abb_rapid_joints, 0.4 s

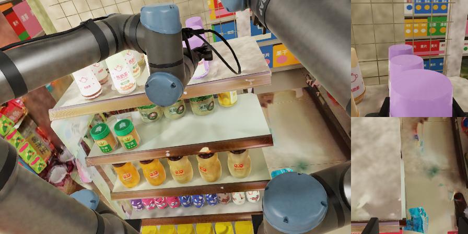R joints -72 -55 -112 -78 82 15, 378 -309 937, 47 -1 -88, 0 -100 2, 88. L joints -125 -80 -108 -184 244 -185, 423 -67 908, 97 -16 -17, -16 -99 0, 62. Camera -287 -150 1231, 75 22 -62, 8 -97 -24
T_ROB_R: MoveAbsJ [-72.3,-54.6,-111.9,-77.7,82.4,15.0], vmax, fine, tool0;
T_ROB_R: g_MoveTo 87.6;
T_ROB_L: MoveAbsJ [-124.8,-80.2,-108.2,-184.3,244.0,-185.5], vmax, fine, tool0;
T_ROB_L: g_MoveTo 62.4;

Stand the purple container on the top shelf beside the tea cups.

T_ROB_L: MoveAbsJ [-124.4,-80.8,-108.3,-183.6,244.5,-185.4], vmax, fine, tool0;
T_ROB_L: g_MoveTo 21.7;
